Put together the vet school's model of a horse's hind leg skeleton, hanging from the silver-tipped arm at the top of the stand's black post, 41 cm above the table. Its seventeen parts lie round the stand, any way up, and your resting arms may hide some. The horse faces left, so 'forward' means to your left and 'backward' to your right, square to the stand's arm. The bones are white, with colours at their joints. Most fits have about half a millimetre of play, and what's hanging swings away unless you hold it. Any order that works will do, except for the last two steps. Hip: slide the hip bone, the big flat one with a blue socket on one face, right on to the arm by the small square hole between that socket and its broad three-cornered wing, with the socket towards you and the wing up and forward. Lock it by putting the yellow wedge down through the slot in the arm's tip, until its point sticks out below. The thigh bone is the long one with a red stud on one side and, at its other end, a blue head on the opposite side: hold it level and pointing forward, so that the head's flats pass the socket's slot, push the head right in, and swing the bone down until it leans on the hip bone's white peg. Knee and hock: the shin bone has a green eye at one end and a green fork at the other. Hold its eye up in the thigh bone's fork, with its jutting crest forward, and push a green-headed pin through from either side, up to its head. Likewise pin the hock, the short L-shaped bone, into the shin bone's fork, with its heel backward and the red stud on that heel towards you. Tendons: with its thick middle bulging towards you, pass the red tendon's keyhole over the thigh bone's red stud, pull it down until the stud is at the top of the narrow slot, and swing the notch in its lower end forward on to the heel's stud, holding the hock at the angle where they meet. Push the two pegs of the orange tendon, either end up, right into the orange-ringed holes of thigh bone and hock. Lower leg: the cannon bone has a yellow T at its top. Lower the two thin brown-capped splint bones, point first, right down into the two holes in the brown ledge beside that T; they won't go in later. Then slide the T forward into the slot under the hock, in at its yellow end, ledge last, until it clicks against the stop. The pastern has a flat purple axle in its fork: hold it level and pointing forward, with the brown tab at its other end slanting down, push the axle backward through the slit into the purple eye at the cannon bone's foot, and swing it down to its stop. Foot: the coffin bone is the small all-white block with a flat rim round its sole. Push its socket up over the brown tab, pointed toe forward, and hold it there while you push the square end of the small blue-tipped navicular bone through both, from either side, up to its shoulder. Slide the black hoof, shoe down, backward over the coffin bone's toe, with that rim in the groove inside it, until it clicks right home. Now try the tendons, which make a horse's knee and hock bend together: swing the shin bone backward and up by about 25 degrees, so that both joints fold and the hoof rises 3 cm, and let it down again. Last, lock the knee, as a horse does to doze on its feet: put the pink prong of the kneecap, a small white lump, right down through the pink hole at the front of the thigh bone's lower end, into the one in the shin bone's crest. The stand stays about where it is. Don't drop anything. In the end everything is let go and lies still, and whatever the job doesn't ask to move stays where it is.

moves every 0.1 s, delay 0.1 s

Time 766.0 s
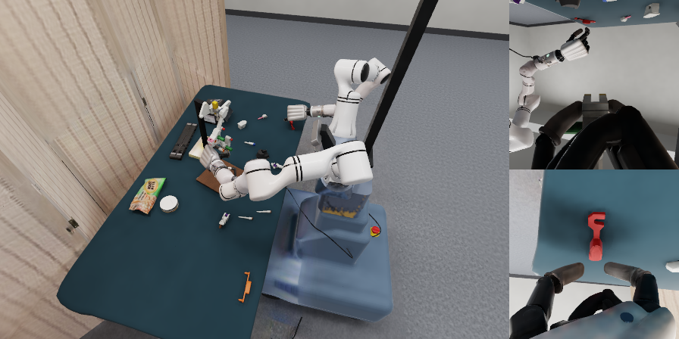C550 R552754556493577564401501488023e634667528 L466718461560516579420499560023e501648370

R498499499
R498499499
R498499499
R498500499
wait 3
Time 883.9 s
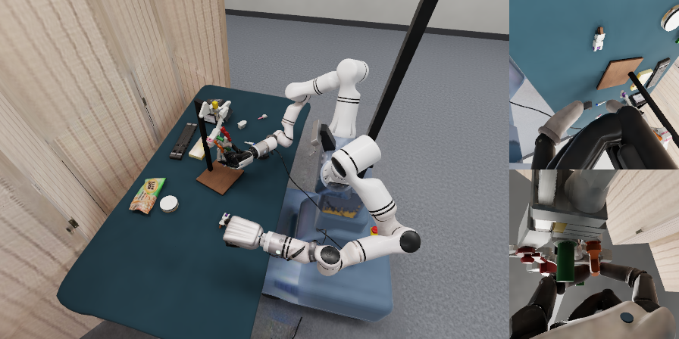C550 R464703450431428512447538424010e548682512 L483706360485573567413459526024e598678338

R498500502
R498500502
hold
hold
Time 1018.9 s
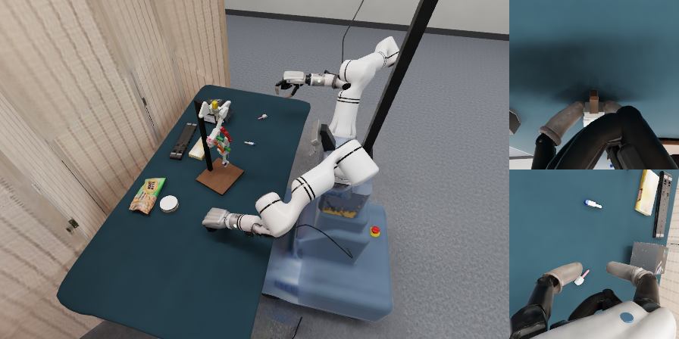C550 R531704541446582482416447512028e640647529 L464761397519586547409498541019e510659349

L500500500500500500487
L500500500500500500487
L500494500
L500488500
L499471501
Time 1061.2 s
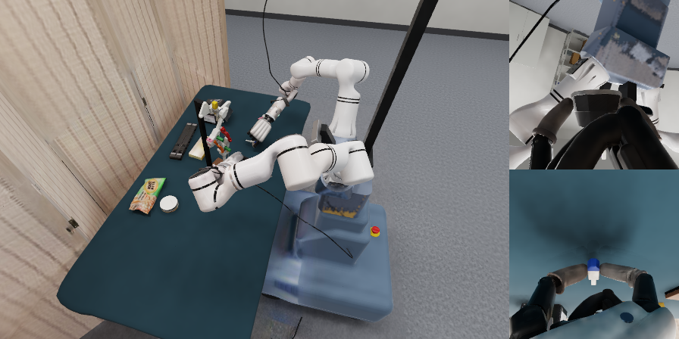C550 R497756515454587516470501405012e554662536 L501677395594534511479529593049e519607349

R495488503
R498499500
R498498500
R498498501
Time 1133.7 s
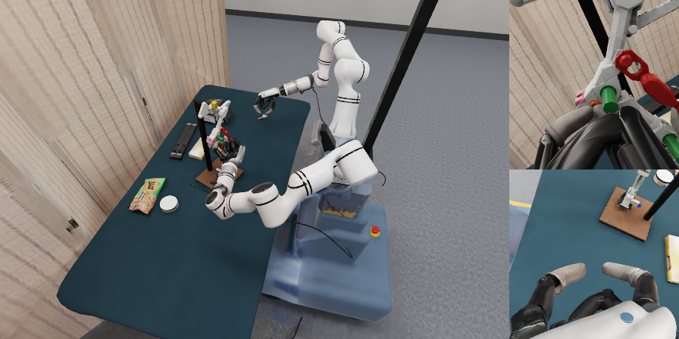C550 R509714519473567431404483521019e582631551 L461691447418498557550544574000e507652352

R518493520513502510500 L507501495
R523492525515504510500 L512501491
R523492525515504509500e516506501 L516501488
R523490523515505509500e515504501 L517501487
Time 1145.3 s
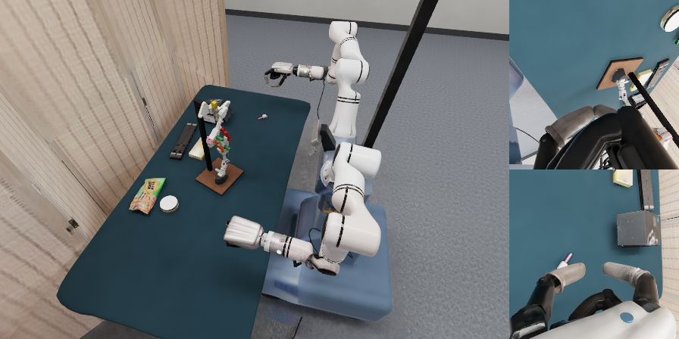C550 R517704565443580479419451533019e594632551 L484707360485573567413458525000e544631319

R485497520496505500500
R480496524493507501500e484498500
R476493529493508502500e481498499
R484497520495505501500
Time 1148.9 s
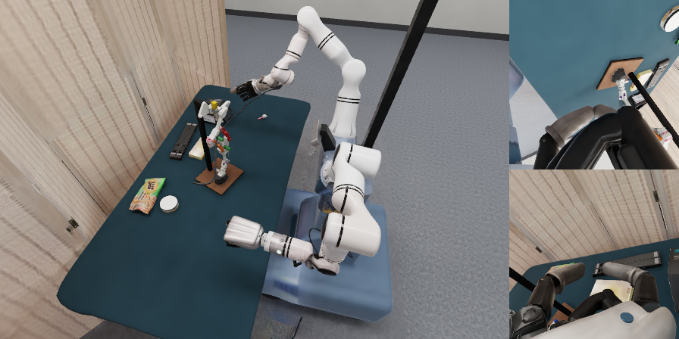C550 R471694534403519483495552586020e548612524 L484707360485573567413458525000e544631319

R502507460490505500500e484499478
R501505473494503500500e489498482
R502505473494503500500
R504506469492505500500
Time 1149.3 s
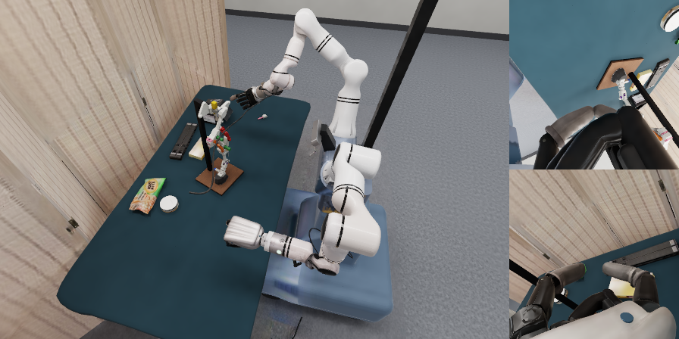C550 R472696522403517486499560580020e544611519 L484707360485573567413458525000e544631319

R503508460491504500500
R502505473495503500500
R503506474495503500500e491500480
R504506469493505500500e490499476
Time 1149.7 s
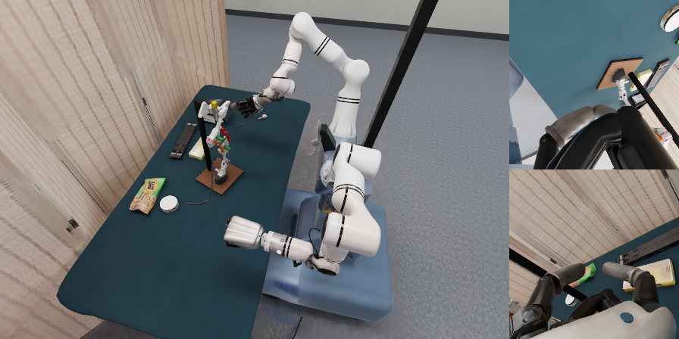C550 R473698510402515491504568573020e539613512 L484707360485573567413458525000e544631319

R505509460491504500500
R504506473494503500500
R505506474495503499500
R505506470494505500500
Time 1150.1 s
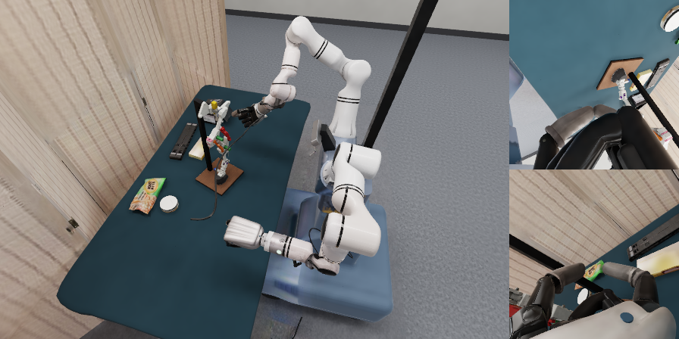C550 R474701499401514495507575566020e536614505 L484707360485573567413458525000e544631319

R506509461492504500500
R505507473495503499500e496500480
R506506474495503499500e497499478
R507507469493505500500
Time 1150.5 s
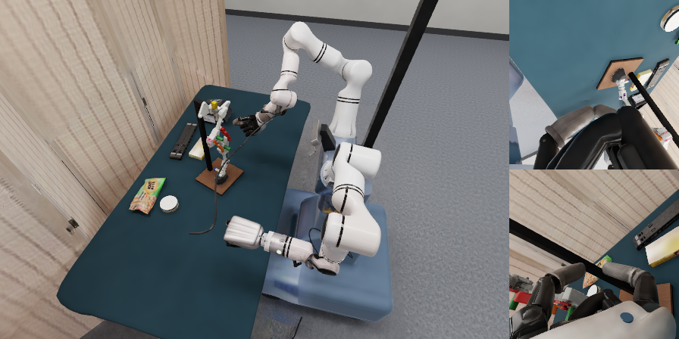C550 R476703487401514501512580558020e533615496 L484707360485573567413458525000e544631319

R508510462492504499500
R506507473495503499500
R506506475495503499500
R508508470494504499500
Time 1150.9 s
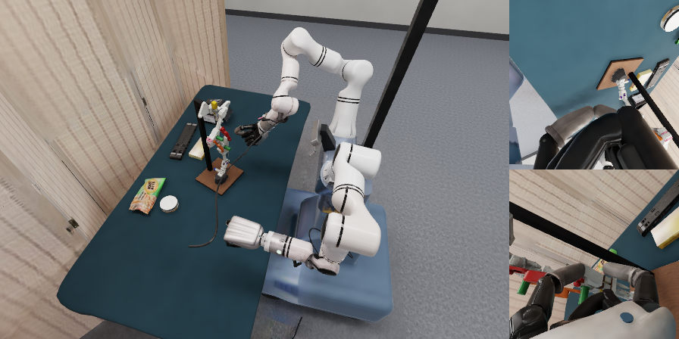C550 R479706475401514506515585550020e532617488 L484707360485573567413458525000e544631319

R509510462493505499500e500504472
R507507474495503499500e501501478
R507507474495503499500
R508508472494505499500
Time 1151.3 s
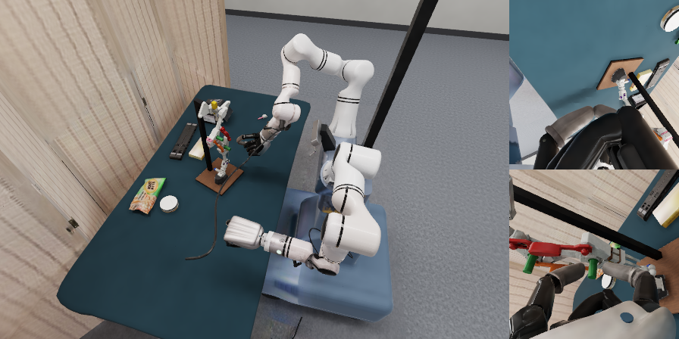C550 R481708463402516510519589542020e532619481 L484707360485573567413458525000e544631319

R508508473495503499500
R494506490
R483505500
R482504504
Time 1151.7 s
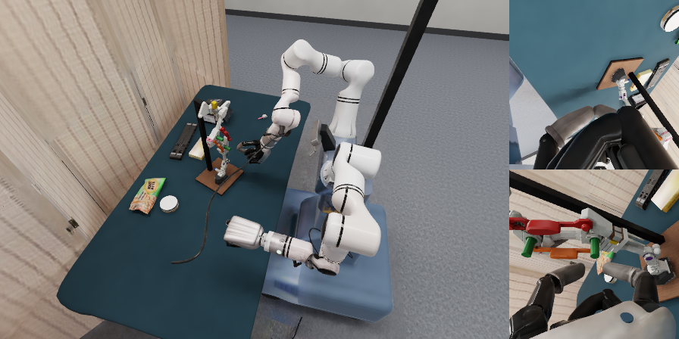C550 R481710456402517512521591537020e532621476 L484707360485573567413458525000e544631319

R486505503
R488504502
R490504502
R492503501
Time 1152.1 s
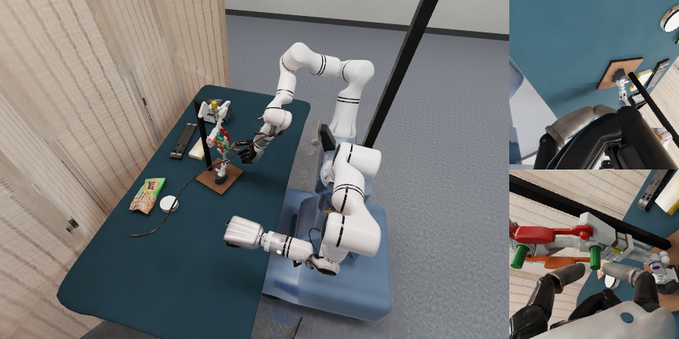C550 R474711457402517513521591536020e531624477 L484707360485573567413458525000e544631319

R494503501
R494503501
R494504501
R494504502e501500497
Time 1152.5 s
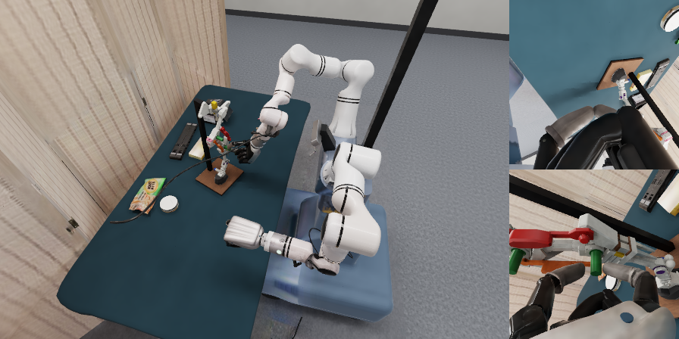C550 R471712457402517513520591536020e530625477 L484707360485573567413458525000e544631319

R496503501e501499497
hold
hold
hold
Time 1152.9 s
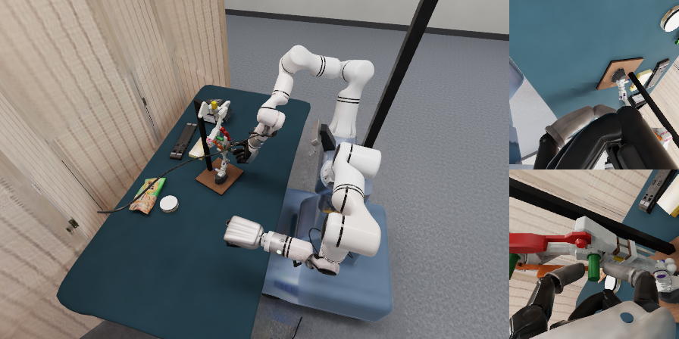C550 R470713458402517513521591536020e530625476 L484707360485573567413458525000e544631319

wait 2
R501501500500500500495
R500501500500500500495
R500500500500500500492
R500500500500500500492
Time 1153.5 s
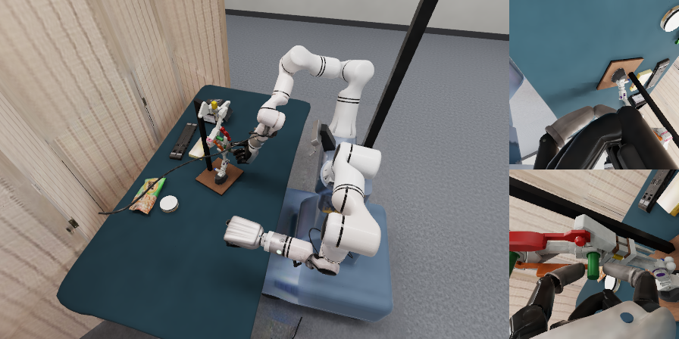C550 R470713458402517513521591536019e530625476 L484707360485573567413458525000e544631319

R500500500500500500493
R500500500500500500495
R500500500500500500495
R500500500500500500495
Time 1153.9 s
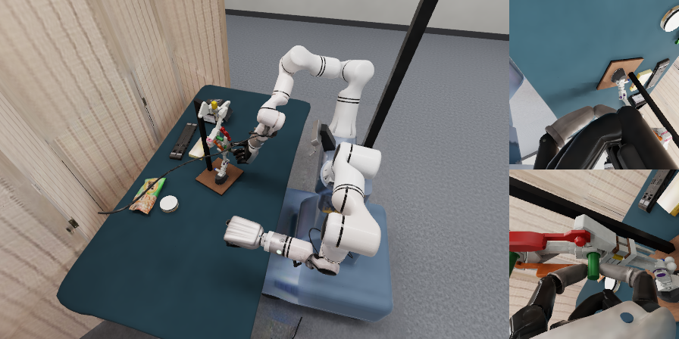C550 R470713458402517513521591536012e530625476 L484707360485573567413458525000e544631319

R500500500500500500495
R502498502500500500506
R503496505
R503494507
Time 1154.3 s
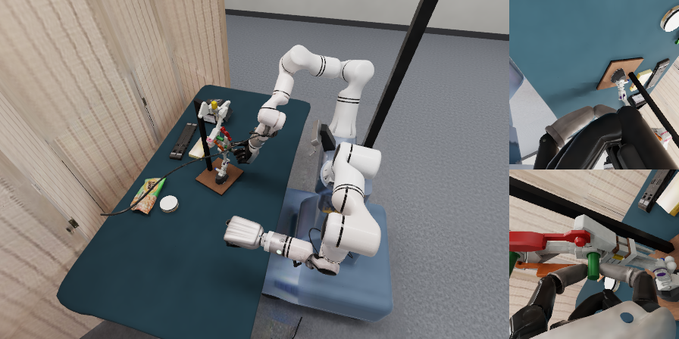C550 R471713458402518513521591536012e531625476 L484707360485573567413458525000e544631319

R502493508
R502493508
R502493508
R502493507
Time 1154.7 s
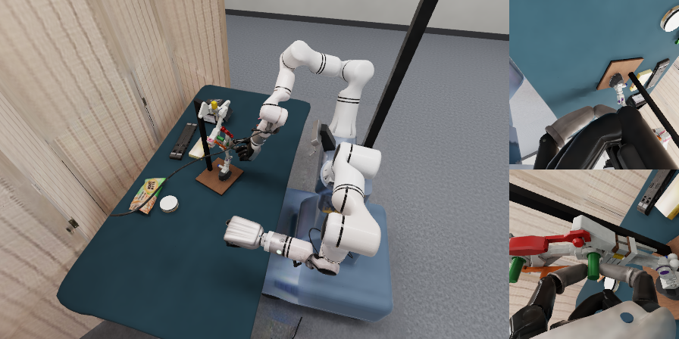C550 R473711460402518513521591536012e531622479 L484707360485573567413458525000e544631319

R501493507
R501493507
R502492507
R502492506
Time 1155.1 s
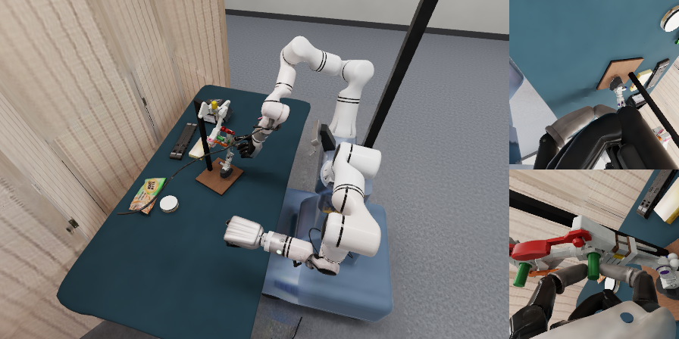C550 R474709463402518513521591536012e531620481 L484707360485573567413458525000e544631319

R501492506
R501492506
R502491506
R502491506
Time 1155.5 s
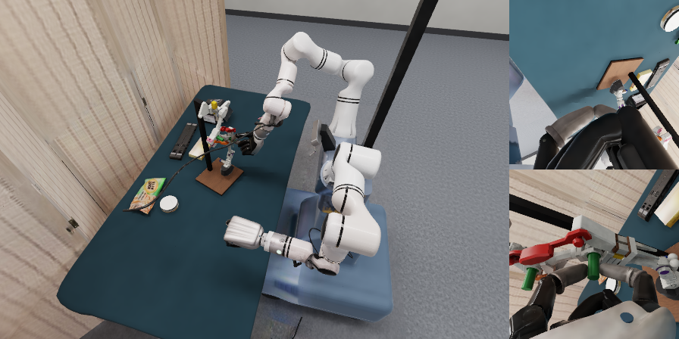C550 R475707464402518512521591536012e532618483 L484707360485573567413458525000e544631319

R502491506
R500494504
R499497502
R499499501
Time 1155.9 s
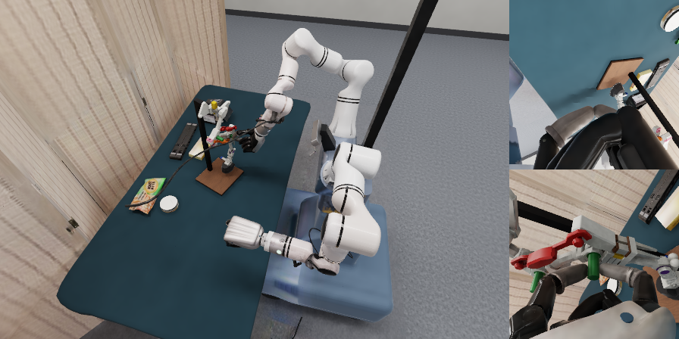C550 R476704465402518513521591536012e533615484 L484707360485573567413458525000e544631319

R499499501
R499498501
R499498501
R499499501
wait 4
R498502499
R497505497
R497508496
R497508495
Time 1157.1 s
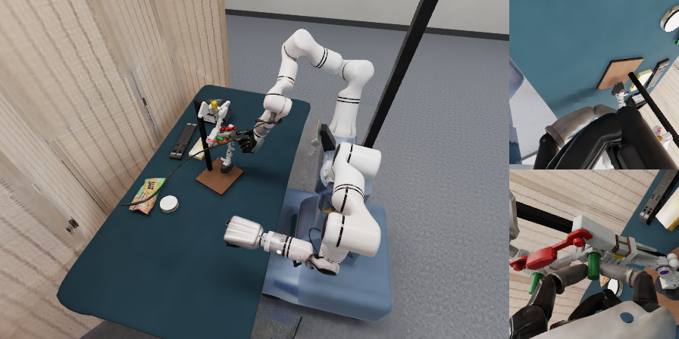C550 R475705465402517514521591536012e532616484 L484707360485573567413458525000e544631319

R497508495
R497507494
R497507494
R497507493
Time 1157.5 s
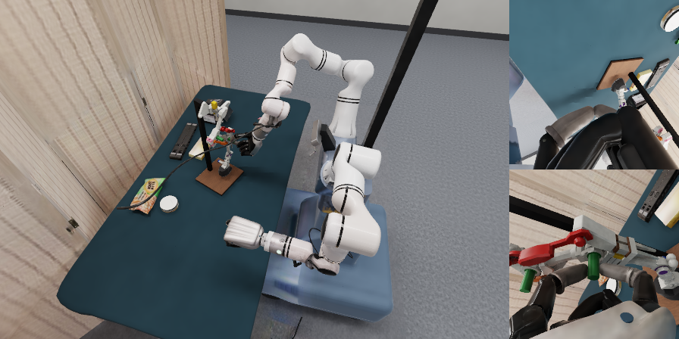C550 R474707464402517514521591536012e532619482 L484707360485573567413458525000e544631319

R497507493
R497506493
R497506493
R496506493
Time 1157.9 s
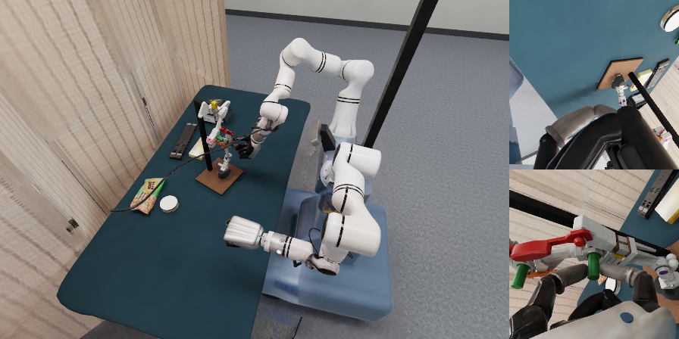C550 R472710462402517514521591536012e531621480 L484707360485573567413458525000e544631319

R497506493
R498505493
R499504494
R498504495
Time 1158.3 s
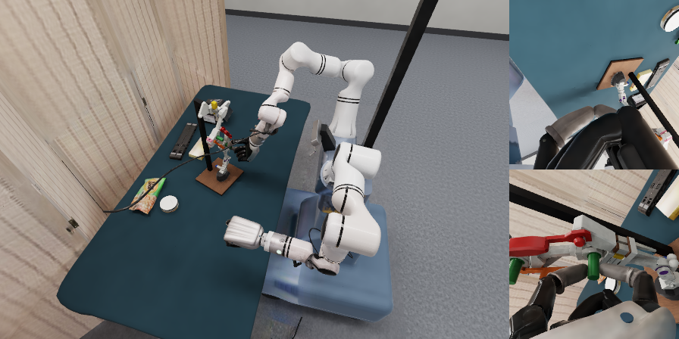C550 R471711460402517514521591536012e531624478 L484707360485573567413458525000e544631319

R497505495
R498504495
R500503497
R501501498
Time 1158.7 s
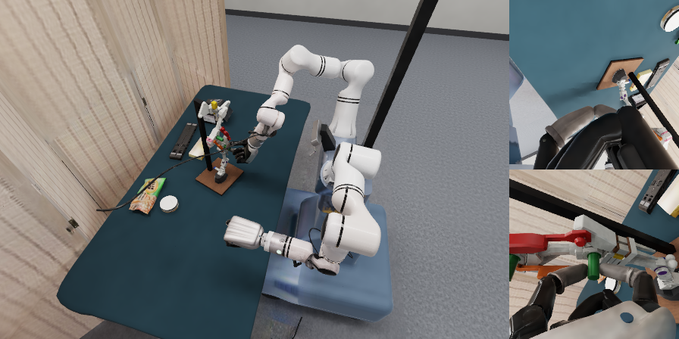C550 R469712458402517514521591536012e530625476 L484707360485573567413458525000e544631319

R502501498
R502501498
R501501499
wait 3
R501501499500500500521
R501501499500500500521
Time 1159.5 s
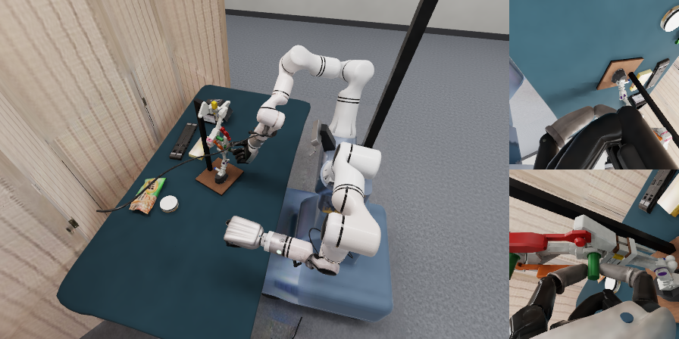C550 R470713458402517513521591536012e530625476 L484707360485573567413458525000e544631319

R500500500500500500510
R500500500500500500505
hold
hold
